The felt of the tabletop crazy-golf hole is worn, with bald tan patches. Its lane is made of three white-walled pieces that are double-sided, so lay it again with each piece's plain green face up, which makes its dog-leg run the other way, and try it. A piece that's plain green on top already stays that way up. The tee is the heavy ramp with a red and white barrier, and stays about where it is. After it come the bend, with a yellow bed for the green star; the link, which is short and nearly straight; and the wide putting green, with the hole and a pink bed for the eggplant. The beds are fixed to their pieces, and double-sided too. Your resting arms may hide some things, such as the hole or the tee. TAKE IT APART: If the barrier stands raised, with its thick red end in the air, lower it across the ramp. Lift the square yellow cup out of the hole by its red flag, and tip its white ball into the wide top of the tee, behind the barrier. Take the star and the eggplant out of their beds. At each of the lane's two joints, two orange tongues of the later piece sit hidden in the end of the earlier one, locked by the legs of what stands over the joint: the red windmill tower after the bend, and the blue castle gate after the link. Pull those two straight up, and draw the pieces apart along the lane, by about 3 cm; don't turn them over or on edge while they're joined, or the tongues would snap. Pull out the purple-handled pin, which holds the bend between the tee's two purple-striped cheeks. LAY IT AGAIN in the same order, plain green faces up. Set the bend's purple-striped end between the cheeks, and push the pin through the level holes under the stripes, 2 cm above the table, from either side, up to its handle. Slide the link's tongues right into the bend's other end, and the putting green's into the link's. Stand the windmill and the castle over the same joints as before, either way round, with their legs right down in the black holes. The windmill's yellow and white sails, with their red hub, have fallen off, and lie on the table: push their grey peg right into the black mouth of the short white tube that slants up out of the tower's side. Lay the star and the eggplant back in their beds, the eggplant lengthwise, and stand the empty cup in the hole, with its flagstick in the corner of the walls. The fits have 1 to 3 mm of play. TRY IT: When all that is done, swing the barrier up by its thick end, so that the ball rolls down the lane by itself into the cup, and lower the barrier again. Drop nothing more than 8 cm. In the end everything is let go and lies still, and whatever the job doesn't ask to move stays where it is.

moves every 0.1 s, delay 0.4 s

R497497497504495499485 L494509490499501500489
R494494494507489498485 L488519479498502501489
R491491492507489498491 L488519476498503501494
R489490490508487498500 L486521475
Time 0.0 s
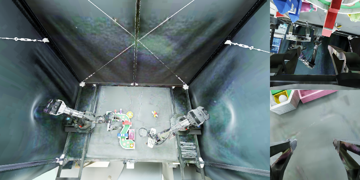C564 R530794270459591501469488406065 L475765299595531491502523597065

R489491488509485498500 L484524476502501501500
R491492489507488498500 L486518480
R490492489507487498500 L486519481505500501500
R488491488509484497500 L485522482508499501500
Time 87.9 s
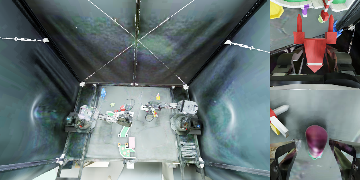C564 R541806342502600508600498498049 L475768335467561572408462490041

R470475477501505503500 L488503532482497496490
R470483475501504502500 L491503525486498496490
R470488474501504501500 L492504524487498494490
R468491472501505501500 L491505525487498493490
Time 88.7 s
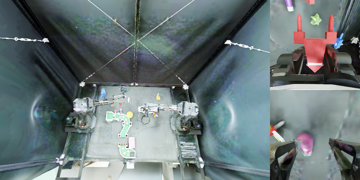C564 R532795333504600508599497488049 L464768357464586535408461500041

R467492470501505502500 L490513532491498488490
R466491470501506502500 L490517532492499487490
R467491469502506502500 L491519533493499486490
R467489469502506502500 L492524531495498487490
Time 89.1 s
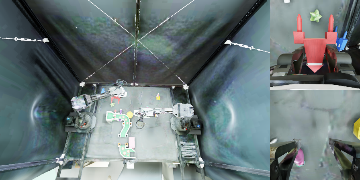C564 R522795323505599509598496480049 L460770368471593521405470504041

R468488469502505502500 L493529528496498488490
R469489470501505503500 L494533526497498489490
R477489478501503503500 L498527518498499493490
R477489478501503503500 L499532513498499495490
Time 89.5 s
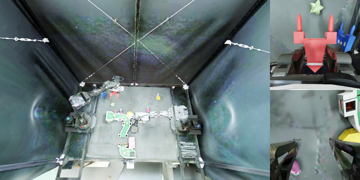C564 R512794314507599510596496471049 L455775380485598512401484504041

R474488476501505503500 L500539510498500496490
R472488474501505503500 L500543510498500496490
R480488480501502503500 L499531508499499497490
R482489482501502504500 L500526505
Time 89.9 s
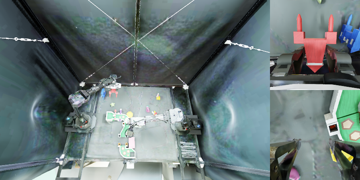C564 R504794305508599511594496465049 L452782388496599509400496502041

R481488483501504504500 L502525502
R481488482501503504500 L503526500
R483488483500502504500 L503523501
R486488486500502504500 L502519500
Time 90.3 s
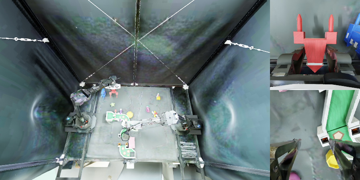C564 R498793299509599512591496460049 L451792391500600509400500501041

R488490488500502504500 L502514500
R490492490500501503500 L502510500
R490494491500500503500 L502508500
R490494491500501504500 L502508500
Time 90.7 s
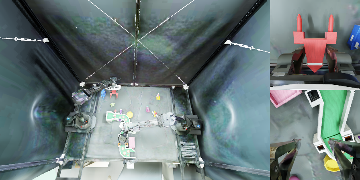C564 R494793295509599513590497456049 L451798391500600509400500501041

R490494490500501504500 L502508500
R491492492500500504500 L502508500
R492490493500500504500 L502507501
R493488495500500504500 L502508500
